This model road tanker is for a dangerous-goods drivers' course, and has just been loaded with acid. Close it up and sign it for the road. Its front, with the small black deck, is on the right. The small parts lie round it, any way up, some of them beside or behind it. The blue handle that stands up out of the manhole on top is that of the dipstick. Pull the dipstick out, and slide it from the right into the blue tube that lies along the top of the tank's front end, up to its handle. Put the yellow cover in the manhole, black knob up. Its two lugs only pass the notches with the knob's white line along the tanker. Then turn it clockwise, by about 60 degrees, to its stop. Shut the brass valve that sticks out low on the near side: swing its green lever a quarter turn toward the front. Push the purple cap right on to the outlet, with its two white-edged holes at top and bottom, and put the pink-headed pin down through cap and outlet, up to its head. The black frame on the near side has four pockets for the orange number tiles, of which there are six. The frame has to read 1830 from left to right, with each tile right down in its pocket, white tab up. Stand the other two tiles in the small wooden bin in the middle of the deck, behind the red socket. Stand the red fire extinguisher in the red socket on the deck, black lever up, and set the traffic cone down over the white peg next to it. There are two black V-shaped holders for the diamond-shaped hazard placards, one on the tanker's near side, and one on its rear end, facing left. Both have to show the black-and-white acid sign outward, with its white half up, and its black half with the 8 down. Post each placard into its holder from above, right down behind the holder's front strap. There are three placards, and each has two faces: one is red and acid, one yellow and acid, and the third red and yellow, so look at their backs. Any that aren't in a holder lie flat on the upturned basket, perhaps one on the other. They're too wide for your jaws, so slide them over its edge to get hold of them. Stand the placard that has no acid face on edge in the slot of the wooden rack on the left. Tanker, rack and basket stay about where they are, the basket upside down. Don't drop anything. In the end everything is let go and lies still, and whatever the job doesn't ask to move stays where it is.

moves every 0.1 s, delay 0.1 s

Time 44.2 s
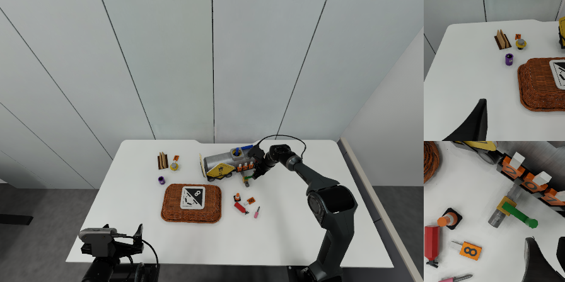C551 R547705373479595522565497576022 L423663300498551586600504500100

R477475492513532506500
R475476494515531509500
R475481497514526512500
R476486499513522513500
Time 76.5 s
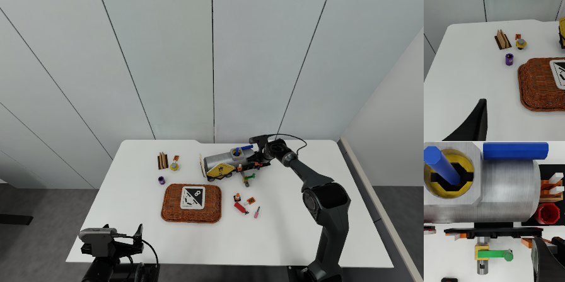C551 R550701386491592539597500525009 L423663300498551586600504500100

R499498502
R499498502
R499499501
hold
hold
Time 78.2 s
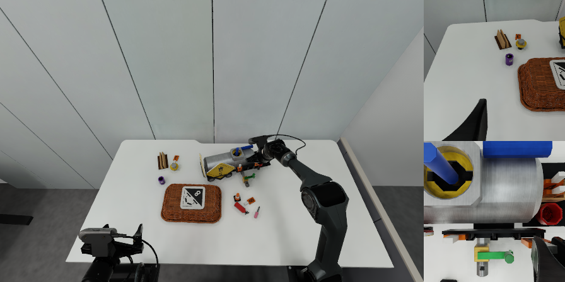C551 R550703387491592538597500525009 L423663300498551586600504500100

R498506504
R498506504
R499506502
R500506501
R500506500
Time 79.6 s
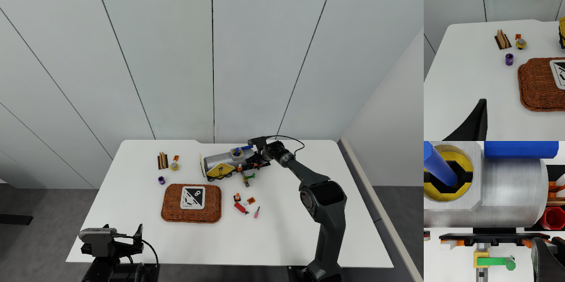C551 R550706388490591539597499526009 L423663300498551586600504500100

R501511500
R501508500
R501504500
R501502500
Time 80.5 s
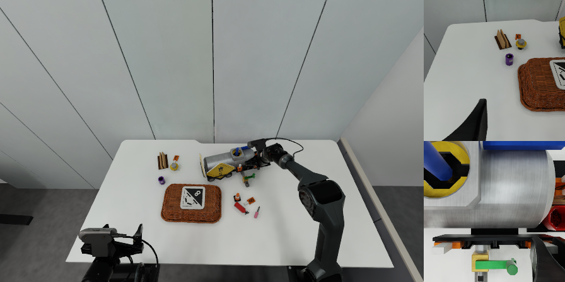C551 R550709388490591540597500526011 L423663300498551586600504500100

hold
hold
hold
hold
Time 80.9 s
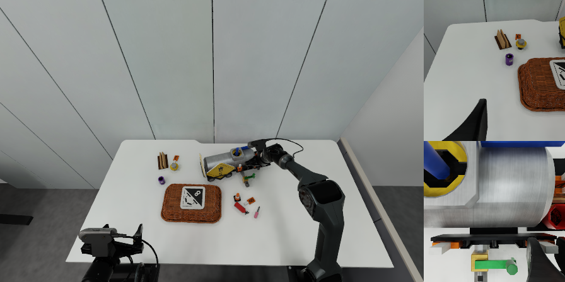C551 R550710388490591539597500525018 L423663300498551586600504500100

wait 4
R500493497
R501487494
R503476489
R504466484
R494465482503497504500
R483468482505494508500
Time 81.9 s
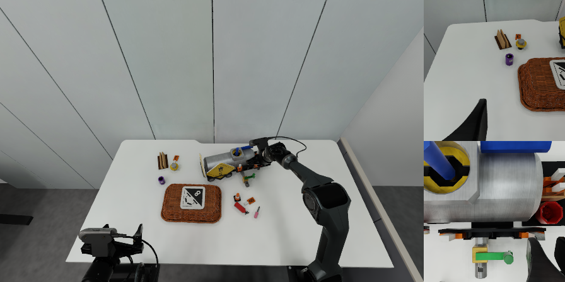C551 R551704386490591541597499524018 L423663300498551586600504500100

R462473485513490516517
R446475489521488522517
R445475495528492521509
R451475498531498518500
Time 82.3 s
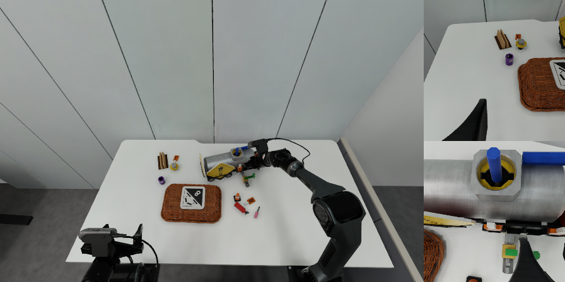C551 R540696380472581551593511534034 L423663300498551586600504500100

R466478501531504511500
R477480503530508506500
R491485506525512500500
R500489507521514496500
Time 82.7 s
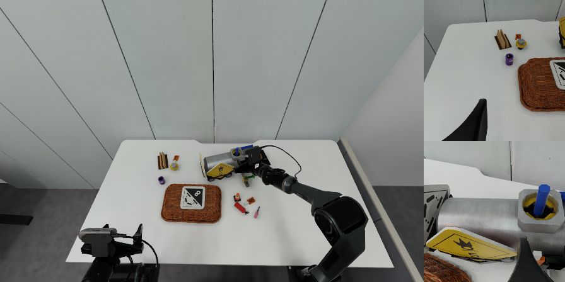C551 R528691380464556575593511536035 L423663300498551586600504500100

R502498513515512495500
R501507518510509494500
R499510519505505496500
R496506518502502498500
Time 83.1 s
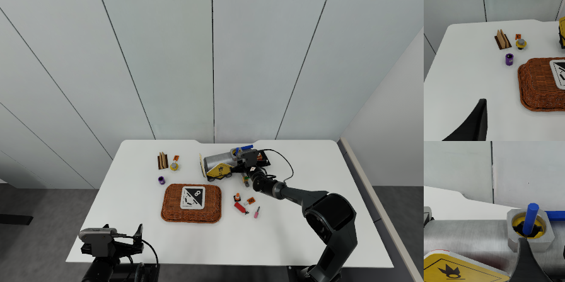C551 R528692384477545586597500526035 L423663300498551586600504500100

R496500512
R498497507
R499498504
R499498503
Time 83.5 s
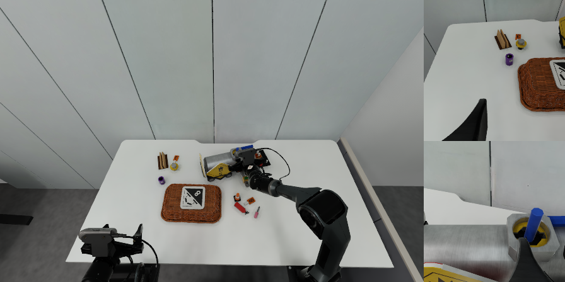C551 R527693387478544587597499525035 L423663300498551586600504500100

R499499502
R499498502
hold
hold
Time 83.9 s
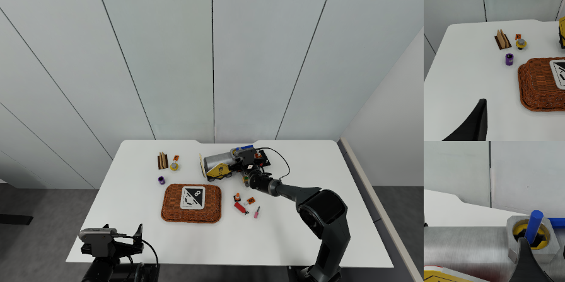C551 R527692388478543587597499525035 L423663300498551586600504500100

hold
hold
hold
hold
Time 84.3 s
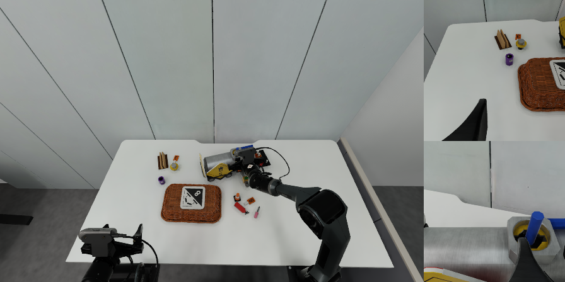C551 R527692388478543587597499525035 L423663300498551586600504500100

hold
R500502505
R500505510
R498508517501501500500
R497510522
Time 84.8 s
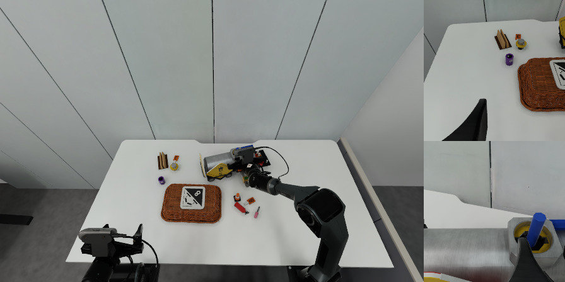C551 R526693390478544587597499525035 L423663300498551586600504500100

R496509523
R496508523
R497506519
R497505515
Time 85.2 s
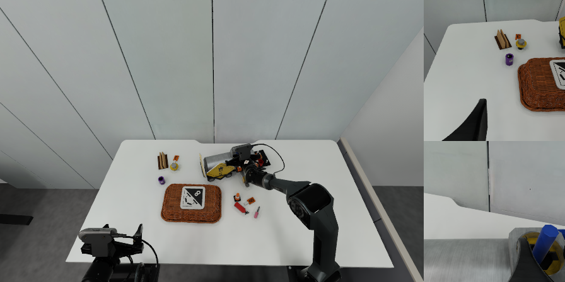C551 R525697396479543588597499524035 L423663300498551586600504500100

R499503509
R500501505
R501499502
hold
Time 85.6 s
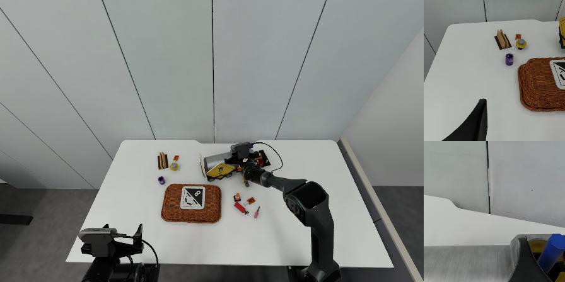C551 R524699400479543588597499524035 L423663300498551586600504500100

hold
hold
hold
hold
R500499500500500500465
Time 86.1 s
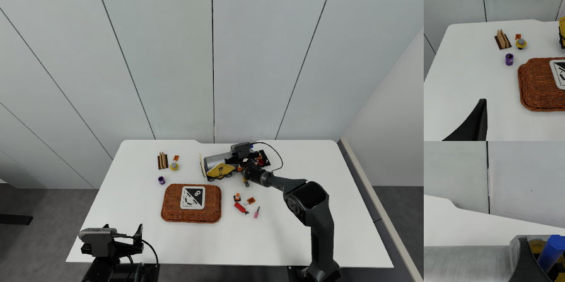C551 R524699400479543588597499524035 L423663300498551586600504500100

R499499500500500501465
R500499500500500501480
R500499500500500500489
R500500500500500500489
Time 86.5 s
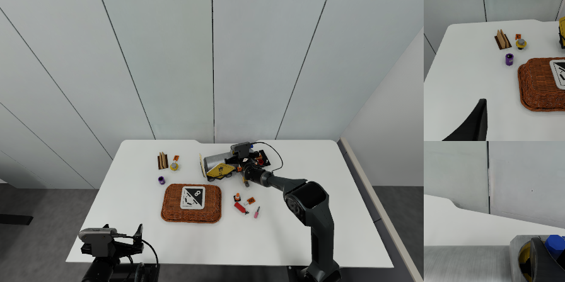C551 R524699400478543587597499525012 L423663300498551586600504500100

R500500500500500500489
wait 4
R500492500 L504499504498503499500
R500485500 L508497507497505499500
R500474499 L520494517492512498500
R500464499 L530490526490518497500
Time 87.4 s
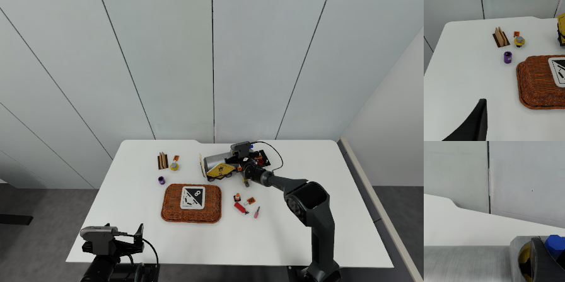C551 R524697400478544587597499525012 L424663301500554584600504498100

R500458499 L542487535487523495461
R499456499 L548487540485525494461
R499456498 L553488544485525494474
R498455498 L556489547486525494493
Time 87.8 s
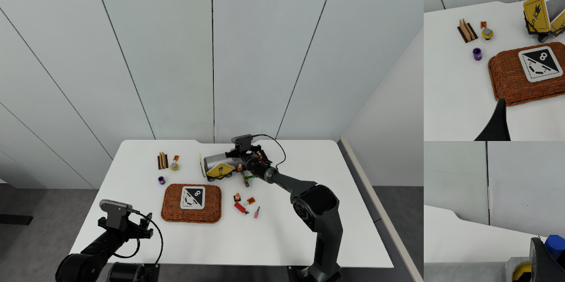C551 R525685401479543588597499524013 L436661311521567571596497474065

R501459502501498501490 L560491550488523494500
R504464506501496501490 L562493552489522494500
R515478518498497514490 L565496554491521493500
R529490530495500527490 L566498556493520492500
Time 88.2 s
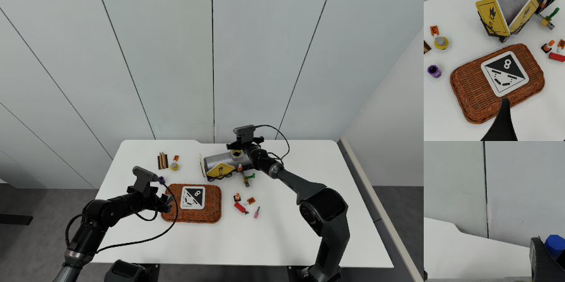C551 R526672403478542588597500525013 L455659327541576551586487451061

R543505537490503540490 L568501557495518491500
R549518539485504546490 L568503557497516490500
R552530535481504548490 L568505556499514490500
R553535529478503548490 L567507556501512489500
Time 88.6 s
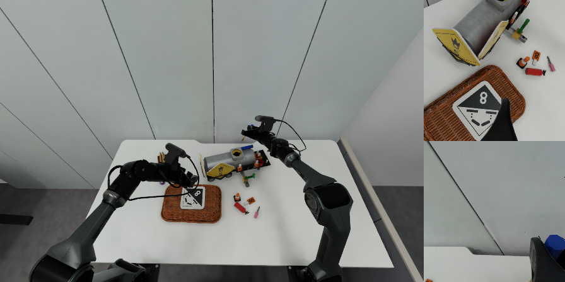C551 R542673416466538586589541517013 L476661347555576535574476437061

R555540522475502546490 L566510555502511489500
R557543517472502545490 L566512555503509488500
R558548509469503542490 L565515555504507488500
R558551503466505540490 L565517554505506487500
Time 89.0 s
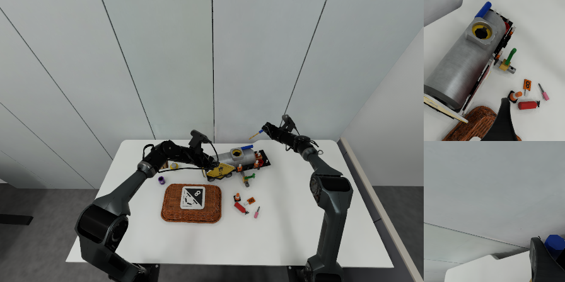C551 R563686424452539579557582494013 L497667365567569529563469429061

R547549496468505533490 L563519553507505487500
R536544492470506528490 L561521551508503488500
R513533489478504520490 L553519544508502489500
R495523488484503515490 L546516537507501490500
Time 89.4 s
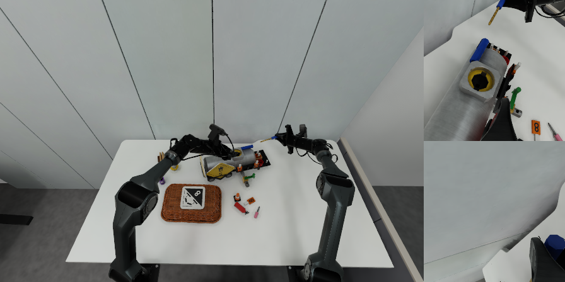C551 R581702424444544570522589461013 L517676383576558530555467424061

R482511490491501509490 L533510526505500492500
R476506492495499506490 L524505518504500494500
R479500495498499504490 L514499508502500496500
R486495498 L509495503502500497500
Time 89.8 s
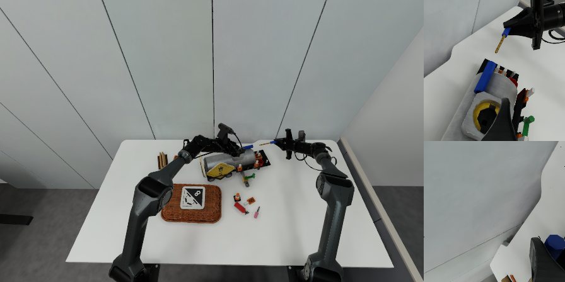C551 R579708421441547566513586451013 L526682392579552533553467422061

R492494500 L506494500
R495495500 L505494499
R496496500 L505495498
R496496500 L505495498
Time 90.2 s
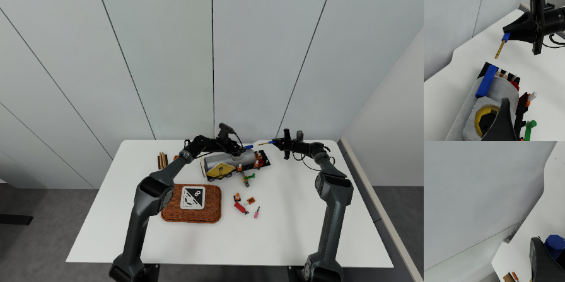C551 R577707420440546566512586450013 L527682393579551533553468422061

R496497500 L504496498
R497498500 L503497499
R497499500 L501498500
hold
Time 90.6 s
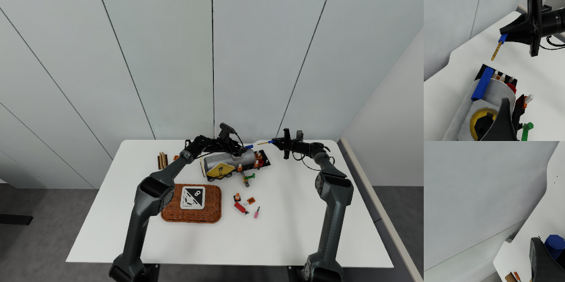C551 R576706420440546566512586451013 L528681392580549533553467422061

hold
hold
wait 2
R498500498
R496500497
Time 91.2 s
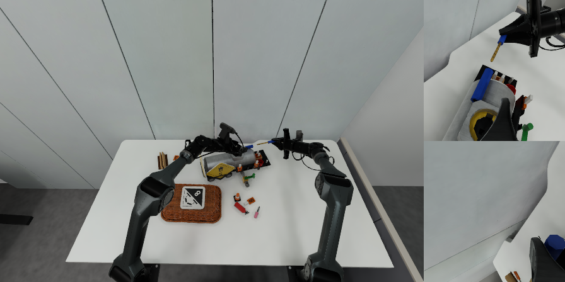C551 R576706420440546566512586451013 L528681392580549533553467422061

R493500496
R490500495
R490500495
R491500496
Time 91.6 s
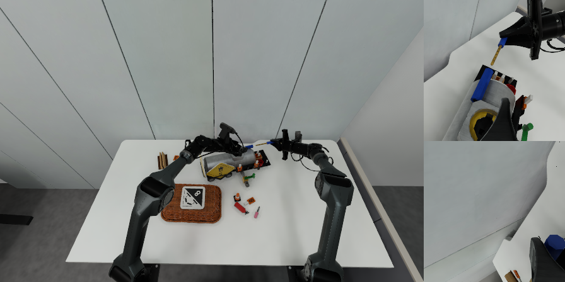C551 R574706419440546566512586451013 L528681392580549533553467422061

R495500498
R498500500
hold
hold
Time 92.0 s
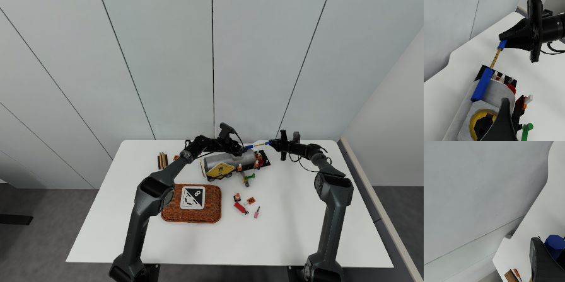C551 R572706418440546566512586451013 L528681392580549533553467422061

hold
R499500500
R497500500
R495500500
R494500499
R493500499500499500490
R493500499500498500490
R492500498500499501490
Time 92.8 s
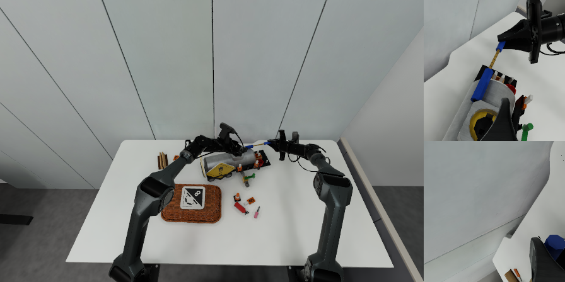C551 R570706418440546566512586451013 L528681392580549533553467422061

R491500497499500501490
R493500497
R496500498
hold
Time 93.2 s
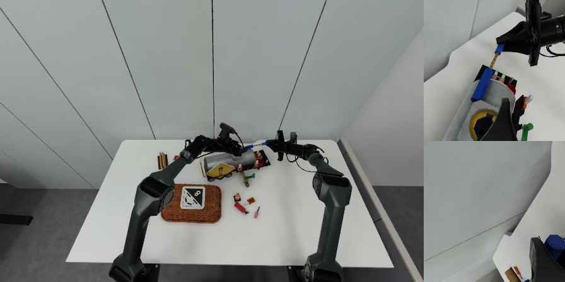C551 R567706418440546565512586451013 L528681392580549533553467422061

hold
hold
R494500498
R488500497
R481500496
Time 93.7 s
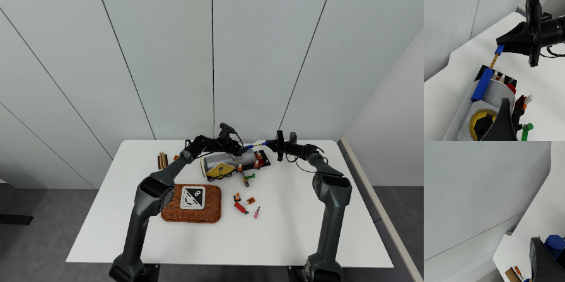C551 R567706417440546565511586450013 L528681392580549533553467422061

R477499495
R476500494
R476499494
R481499495
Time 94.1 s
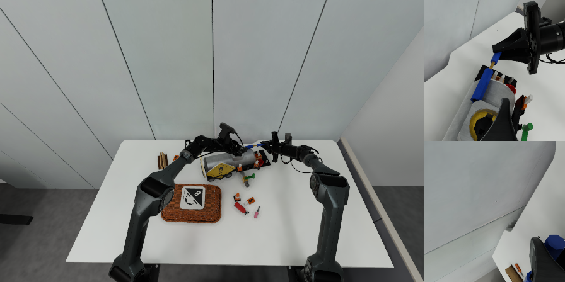C551 R560706416440546565512586450013 L528681392580549533553467422061

R485499497
R490499498
R493500498
R496500499
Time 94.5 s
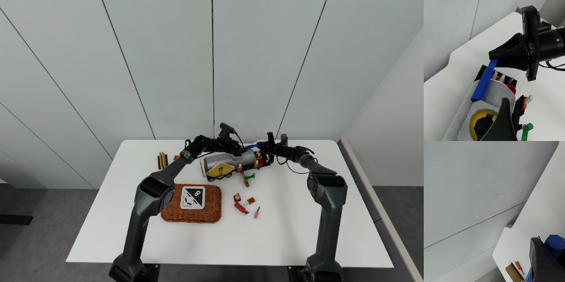C551 R555706414440546565512586450013 L528681392580549533553467422061

R498500499
R498500499
R498500499
R498500499
R498500499
R498500499
R498500499
R498500499
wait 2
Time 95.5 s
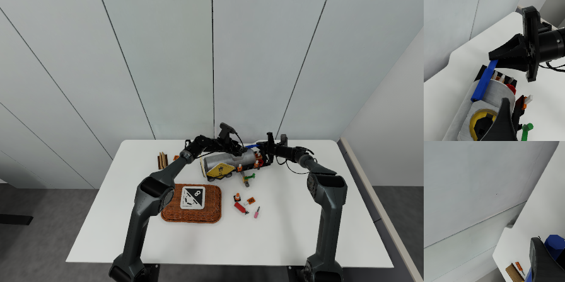C551 R554706414440546566512586450013 L528681392580549533553467422061

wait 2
R498500500500500500514 L492501502499499502500
R498500500500500500509 L485502504498498503500
R503497495500500500506 L465506509497494507486
R511494491 L449509512495492510486
R522487481 L432514515493488514493
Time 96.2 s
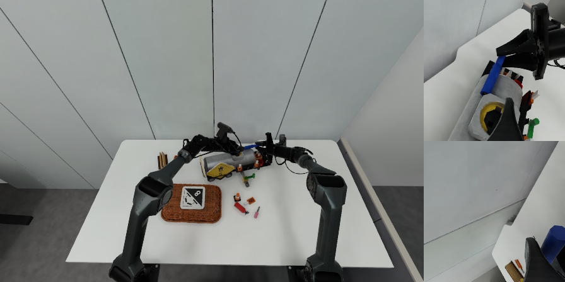C551 R553706413439546565512586450021 L523682394577553535556468424052

R531482474 L422519515492486516500
R535475457500497492539 L418525513491484517500
R534471443500493485539 L416528512491484516500
R528472429500487474525 L418530509490484516500
